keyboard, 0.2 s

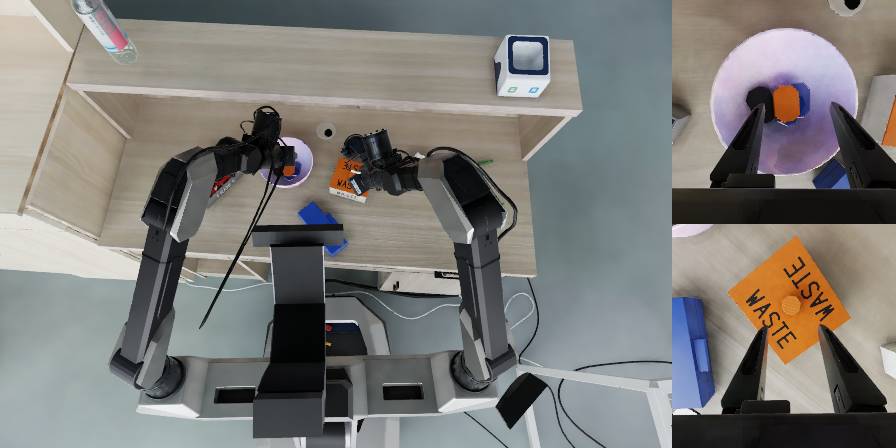R 54 897 414, -30 86 41, 81 1 59, 42. L -148 900 475, 20 86 47, 98 -18 -10, 55. Camera 1002, -1 95 30, 100 1 0

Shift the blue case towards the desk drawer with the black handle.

R> a11 f8 s29 k1 l1 z19
